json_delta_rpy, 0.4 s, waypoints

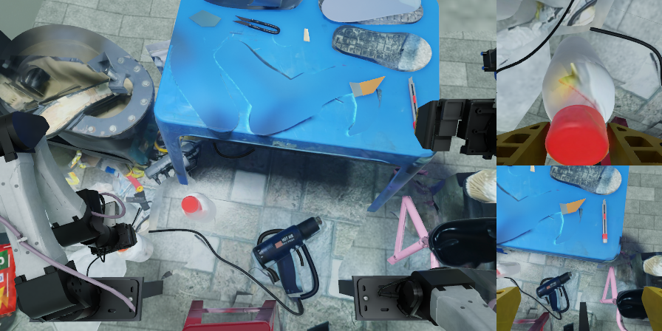R 246 -301 786, 55 0 -83, -1 -100 0, 94. L 128 354 248, -4 -1 -100, 29 -96 0, 42. Camera 52 -13 1223, 29 1 -96, -1 -100 -2

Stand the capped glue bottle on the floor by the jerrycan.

{"right": {"position": {"x": 0.1, "y": 0.0, "z": -0.2}}, "left": {"position": {"x": 7.7, "y": 2.8, "z": -13.6}, "rotation": {"roll": 0.4, "pitch": -1.2, "yaw": 0.0}, "grip": 0.33}}
